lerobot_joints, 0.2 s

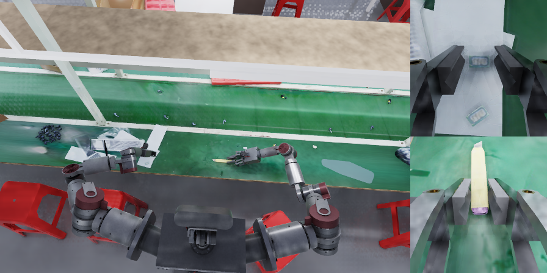R joints 142 -67 -109 -38 83 80 -85, 471 -125 17, 3 77 -64, 100 -4 0, 18. L joints 41 45 -21 -105 -38 73 -67, 487 363 24, 44 -7 -90, -17 -99 0, 34. Camera -141 -7 1375, 49 3 -87, 7 -100 1
{"right_j1.pos": 142.1, "right_j2.pos": -67.4, "right_j3.pos": -108.9, "right_j4.pos": -38.1, "right_j5.pos": 83.1, "right_j6.pos": 79.8, "right_j7.pos": -84.6, "right_grip.pos": 22, "left_j1.pos": 40.8, "left_j2.pos": 44.9, "left_j3.pos": -21.3, "left_j4.pos": -105.2, "left_j5.pos": -38.3, "left_j6.pos": 72.5, "left_j7.pos": -66.6, "left_grip.pos": 41}

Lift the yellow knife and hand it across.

{"right_j1.pos": 142.3, "right_j2.pos": -67.1, "right_j3.pos": -108.8, "right_j4.pos": -39.3, "right_j5.pos": 83.0, "right_j6.pos": 80.3, "right_j7.pos": -83.4, "right_grip.pos": 9, "left_j1.pos": 40.1, "left_j2.pos": 44.7, "left_j3.pos": -21.6, "left_j4.pos": -106.1, "left_j5.pos": -39.0, "left_j6.pos": 73.6, "left_j7.pos": -66.6, "left_grip.pos": 41}
